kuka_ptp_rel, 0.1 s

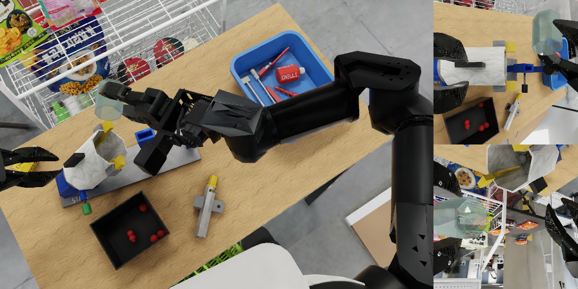R joints -72 -46 90 -117 12 44 11, 600 -32 256, 79 46 -40, 35 20 91, 56. L joints -81 34 -87 -45 38 -7 -83, 555 144 209, -17 -70 -69, -97 24 -1, 26. Camera 137 6 1077, 28 -19 -94, -57 -82 0

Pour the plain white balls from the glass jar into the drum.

R: PTP_REL {A1 2.51, A2 -2.55, A3 -4.61, A4 -0.70, A5 -6.55, A6 -0.29, A7 -1.79}
R: GRIP(14.8)
L: GRIP(27.5)
